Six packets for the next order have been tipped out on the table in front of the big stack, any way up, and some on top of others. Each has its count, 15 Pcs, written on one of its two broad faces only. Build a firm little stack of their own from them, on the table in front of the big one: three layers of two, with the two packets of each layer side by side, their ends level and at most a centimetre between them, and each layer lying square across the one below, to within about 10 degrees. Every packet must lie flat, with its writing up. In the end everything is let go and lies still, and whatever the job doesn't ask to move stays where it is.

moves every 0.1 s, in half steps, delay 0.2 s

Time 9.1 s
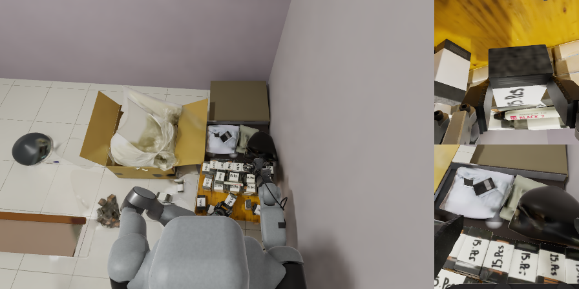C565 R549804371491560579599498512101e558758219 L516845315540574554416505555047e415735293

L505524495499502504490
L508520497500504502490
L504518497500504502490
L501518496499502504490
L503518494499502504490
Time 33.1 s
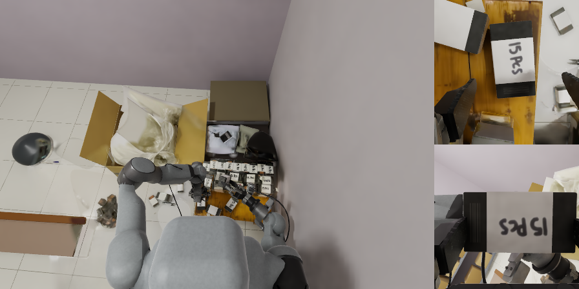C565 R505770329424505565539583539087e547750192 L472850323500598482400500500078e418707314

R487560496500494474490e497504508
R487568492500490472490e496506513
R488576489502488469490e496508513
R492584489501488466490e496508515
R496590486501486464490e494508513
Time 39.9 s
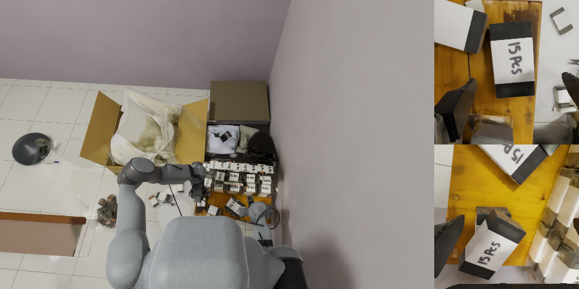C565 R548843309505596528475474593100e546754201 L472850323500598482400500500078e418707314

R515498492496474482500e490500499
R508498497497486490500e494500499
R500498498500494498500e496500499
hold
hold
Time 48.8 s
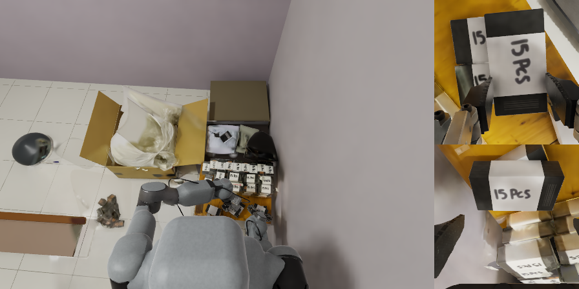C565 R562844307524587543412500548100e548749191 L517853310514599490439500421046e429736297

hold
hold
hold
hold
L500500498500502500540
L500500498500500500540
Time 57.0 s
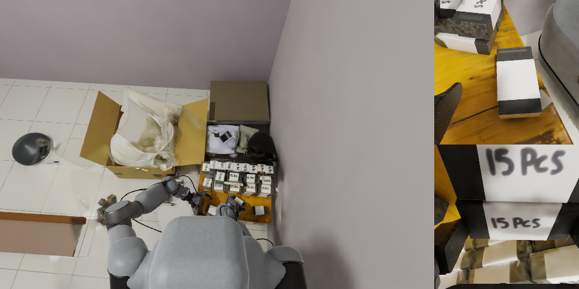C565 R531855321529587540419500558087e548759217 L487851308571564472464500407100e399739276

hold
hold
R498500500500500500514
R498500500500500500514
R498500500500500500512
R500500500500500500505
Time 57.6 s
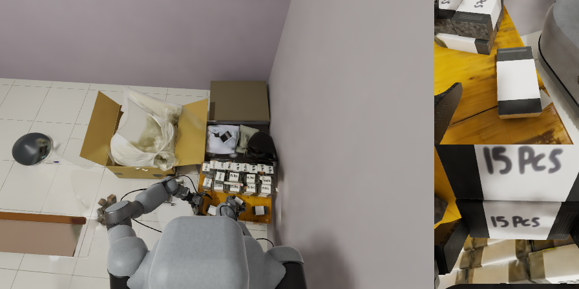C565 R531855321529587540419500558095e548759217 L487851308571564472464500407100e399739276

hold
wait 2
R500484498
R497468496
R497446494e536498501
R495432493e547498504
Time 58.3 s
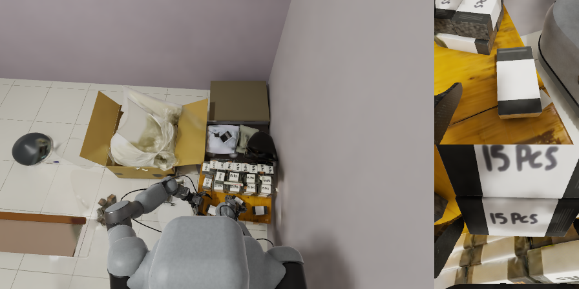C565 R531852321529587540419500558100e549759217 L487851308571564472464500407100e399739276

R496450503
R491478505
hold
hold
hold
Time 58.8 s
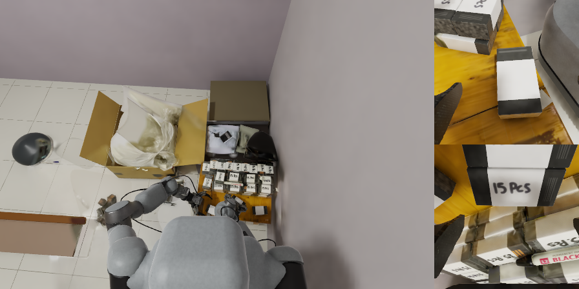C565 R530843320529587540419500558100e553758217 L487851308571564472464500407100e399739276

R499502496498502502500e500500500
R495502493497506506500e498500498
R492502487496514513500e495500495
R483502482495520521500e492498489
R475500479496526529500e492498485
R471494476494530533500e492496483
R464488475493534537500e489496481
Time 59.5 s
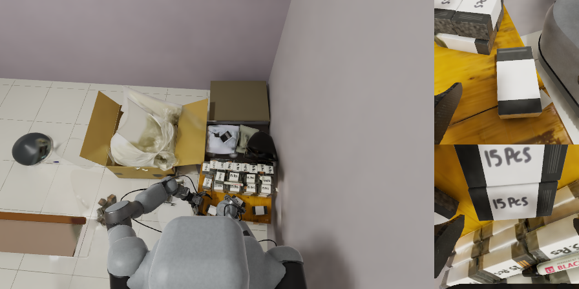C565 R526844316520592533428491569100e553758215 L487851308571564472464500407100e399739276

R457480478491538542500e487496480
R453472480490540546500e487496480
R451460484490542548500e487494478
R450450491491544550500e487494476
R447438495491542550500e486492474
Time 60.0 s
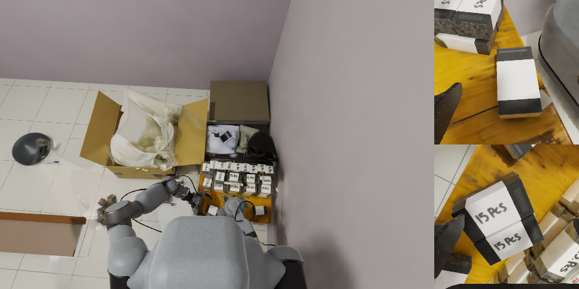C565 R514839309491597522461476589100e550757210 L487851308571564472464500407100e399739276

R452426500491540550500e486492474
R454414506493540551500e486492474
R463406511493538549500e486490474
R469400512493534549500e485490476
R476396515494532547500e485492478
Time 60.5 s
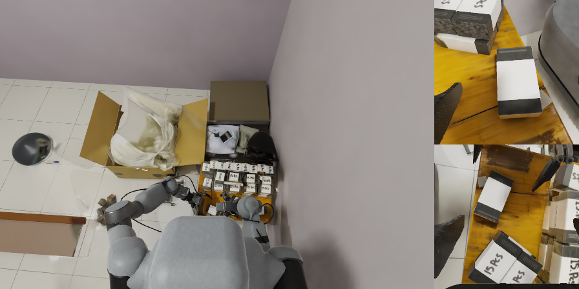C565 R501822308458588522502476597100e547755205 L487851308571564472464500407100e399739276

R484396514496528543500e487490476
R488396514497524541500e487492480
R494400513497522537500e489492481
R499410510498518533500e490492483
R501420508500514528500e492494487
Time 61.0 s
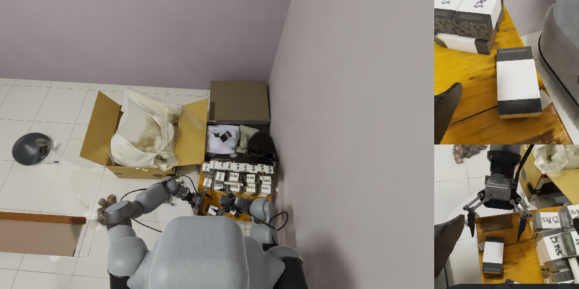C565 R493793312431564533535490593100e544753199 L487851308571564472464500407100e399739276

R505438505499510522500e492494489
R504454503500508516500e495496493
R504472501499506508500e495498495
R502490502e498500498
R500496502
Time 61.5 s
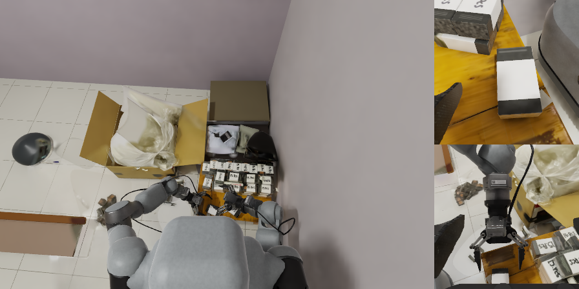C565 R493779313423551539544498590100e543752196 L487851308571564472464500407100e399739276

hold
hold
hold
L508518497500500500478
L513532494500500500478
L517536490500500500484
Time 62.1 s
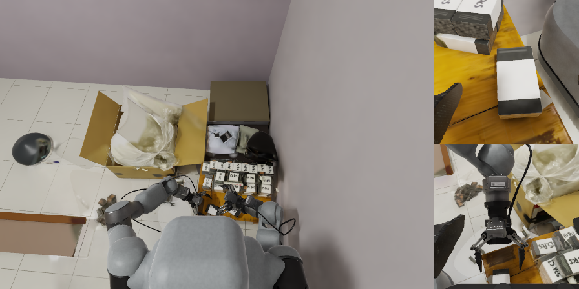C565 R493779313423551539544498590100e542752196 L488852309571564473464500407095e400740277

L509532489
L505526491
L505522493
L505518493
L505518493
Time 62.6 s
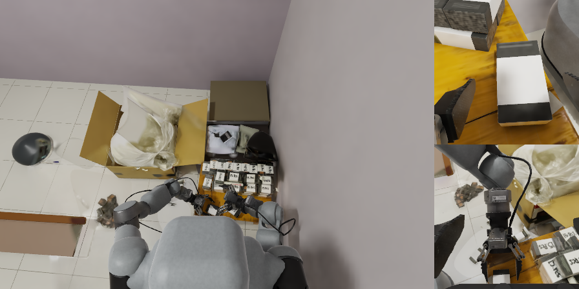C565 R493779313423551539544498590100e542752196 L491858307572564473464501407079e406743277

L505518493
L505518493
L503512494
L499508494
L499504496
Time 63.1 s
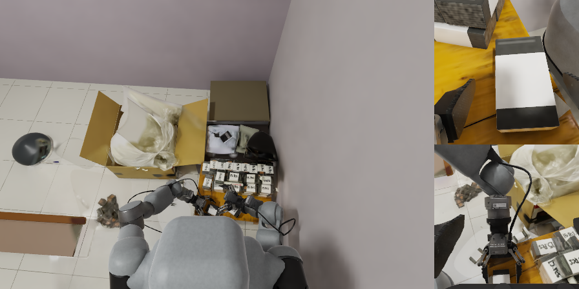C565 R493779313423551539544498590100e542752196 L493862307572564473464500407079e410744278

L499502496
L501502496
L499502496
L499502496
hold
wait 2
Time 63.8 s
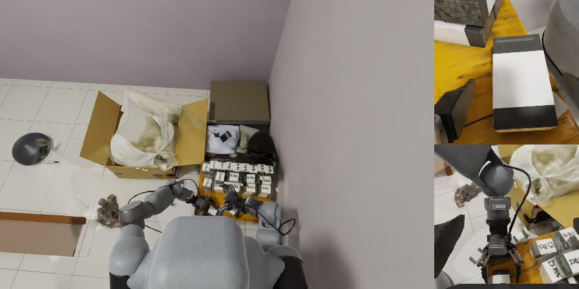C565 R493779313423551539544498590100e542752196 L492862306572564473464500407079e411745278

hold
L500500500500500500460
L500498500500500500460
L500498500500500500461
L500498500500500500480
L498500500500498500486
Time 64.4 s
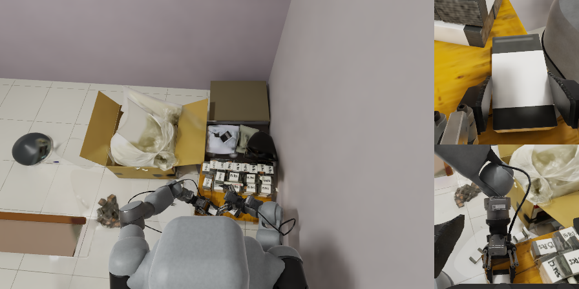C565 R493779313423551539544498590100e542752196 L492862306572564472464500407045e410744277

L498500500500500500486
L500490500500500500486
L500482500
L502462502
L504448503
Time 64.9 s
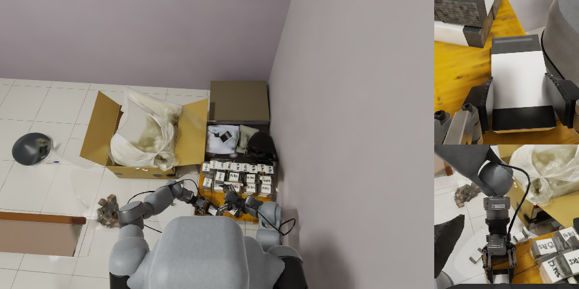C565 R493779313423551539544498590100e542752196 L492861306571565472464500407045e408744277

L505434507496492484490
L506428513492482473490
L492436513490478471490
L489438508490478469490
L492436513490478469490
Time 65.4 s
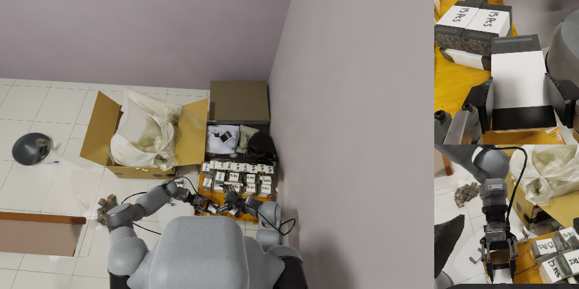C565 R493779313423551539544498590100e542752196 L492846307582552477473499404045e399741272

L488440514490478471490
L486440516490476471490e489514451
L486440514490476471490e495518448
L488438516490476469490
L488438518490478469490
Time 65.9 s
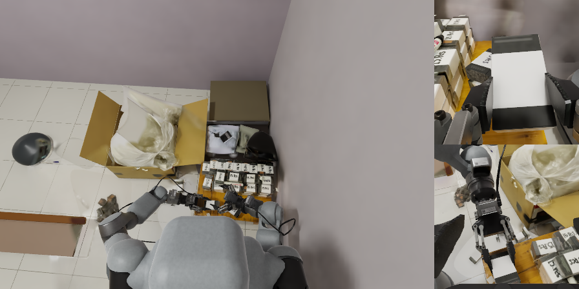C565 R493779313423551539544498590100e542752196 L490829310596526491492495400045e395743263

L488440516490478471490
L490440513490476471490
L489438512490478471490e505516447
L491436511490478469490e511518444
L494432517490476467490
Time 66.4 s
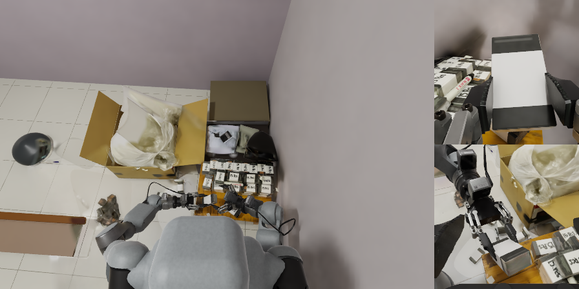C565 R493779313423551539544498590100e542752196 L488814313600500508508486401045e395746253

L497434510490478469490
L497434508490478469490
L499432508490478469490
L503432506490478469490e525516434
L505430505490478467490e533518429
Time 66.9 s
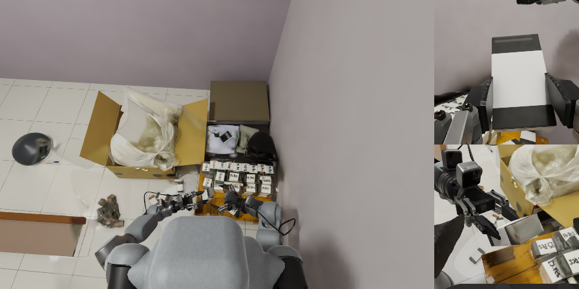C565 R493779313423551539544498590100e542752196 L486797316592475529522472407045e397749240

L510432501490478467490
L518436498490478469490
L516460496456506459490
L508484497425536450490e502500486
L498496500416548449490e490496501
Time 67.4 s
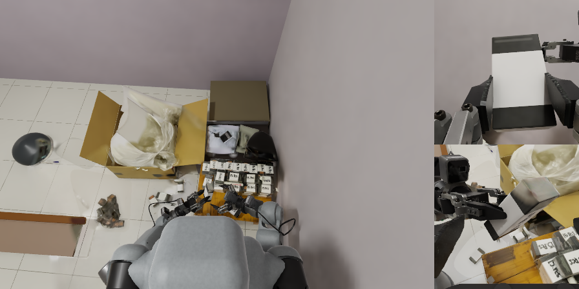C565 R493779313423551539544498590100e542752196 L489783316577457547521447418045e401751227

L496494503416546447490
L500496498416548447490
L504496497416550449490
L502496500416550449490
L502494500416548447490
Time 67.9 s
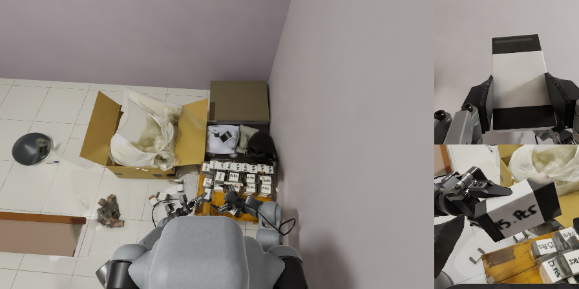C565 R493779313423551539544498590100e542752196 L488783316577457548459410486045e398749229

L504494499454528470490
L513500490489514495490e476484544
L508498497
hold
L499496504
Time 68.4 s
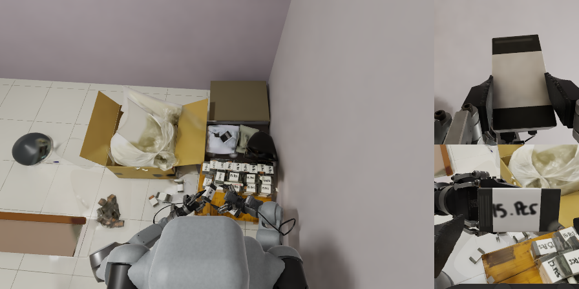C565 R493779313423551539544498590100e542752196 L489783316577457547441424528045e391745237

L499496504
L499496504
hold
hold
hold
hold
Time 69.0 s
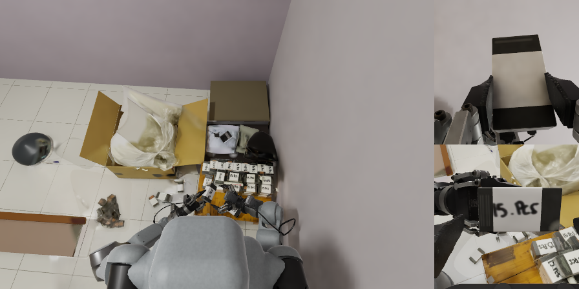C565 R493779313423551539544498590100e542752196 L489782316577457547441424527045e391745237

L532476482502504500490
L562452463504506497490
L548460469503504496490
L518484485e495496509
L501500496e494496513
L503500496
hold
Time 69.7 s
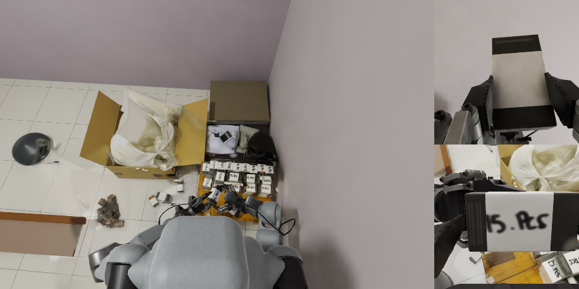C565 R493779313423551539544498590100e542752196 L496776312578455545441424527045e390745237

hold
hold
R500500500500500500469
R500500500500500500469
R500500500500500500476
R500500498500498500482
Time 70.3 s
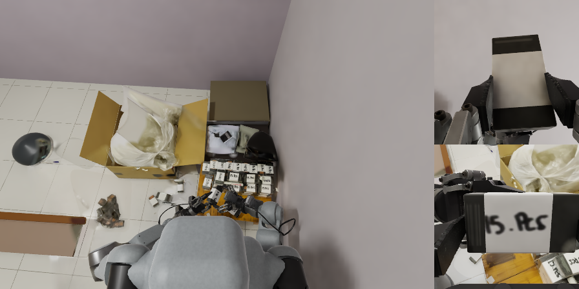C565 R494779313424551539545498589088e542752196 L496776312578455544441424527045e390744238

R500500498500498500482
R500500498500498500482
hold
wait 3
L500500500500500500535
L498502500500500500535
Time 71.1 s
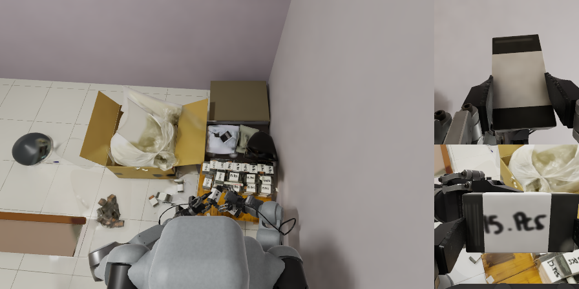C565 R494778313423551539544498590088e543752196 L496776312577455544441424527045e390744238

L490506499500500500528
L482512500500500500509e490492528
L467528498e488490534
L455540496
L457538496508510511500
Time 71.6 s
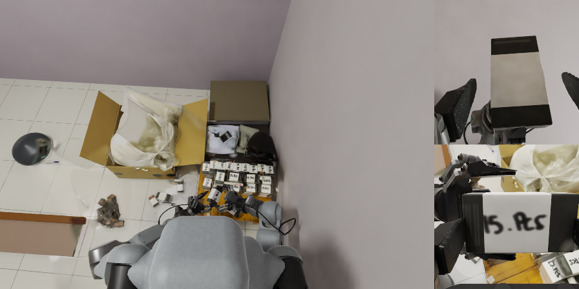C565 R494778313423551538543498590088e543752196 L493777312577454544439425527078e388743241

L461528497517518520500
L456516506523518523500
L456512504523518523500e467464555
L460510499521520521500e467460557
L461508497521522523500
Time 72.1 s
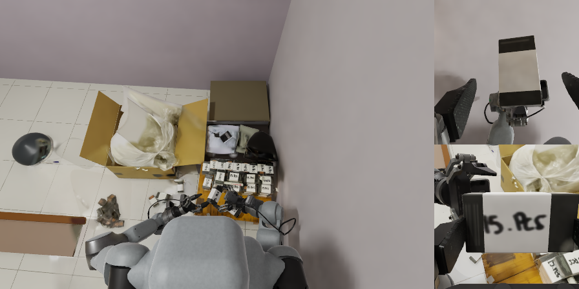C565 R494778313423551538544498590088e543752196 L484783310588461527454414523078e384739249

L460508499523520523500
L458504500523520521500
L460504501523520521500
L460502501523520521500e476452548
L458502502523518521500e476448548
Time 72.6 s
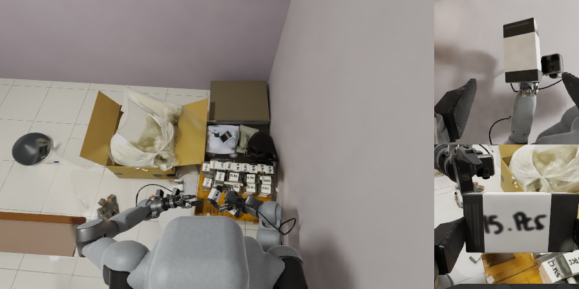C565 R494778313423551538544498590088e543752196 L476785307597476501476404512078e377729260

L459502495521520521500
L461500493521522521500
L463496497521520519500
L476494503513512510500
L482498498511510509500e489466526
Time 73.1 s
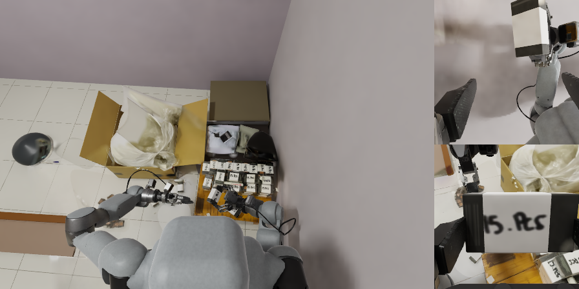C565 R494778313423551538544498590088e543752196 L466786306598496480495400496078e372719268

L481502492512510511500e489462526
L477498495512510513500
L481498494511508509500
L495500493511510509500
L503502490514512512500e494470519
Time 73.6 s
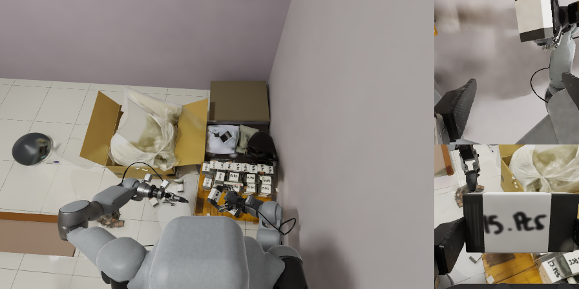C565 R494778313423551538544498590088e543752196 L462786304596505473502401487078e370711272

L507498491514514512500e493464521
L503496492509510509500
L501498496
hold
hold
